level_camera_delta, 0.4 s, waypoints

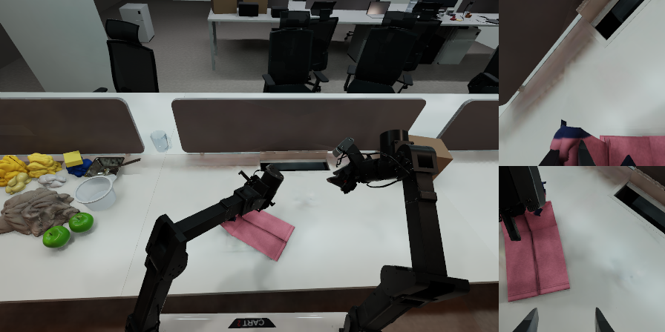R 273 506 458, -51 73 46, 68 1 73, 38. L 40 660 559, -5 54 84, 68 63 -36, 12. Camera 856, 2 71 70, 100 -3 0

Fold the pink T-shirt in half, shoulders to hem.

R500500500500500500501 L554508471511502508488
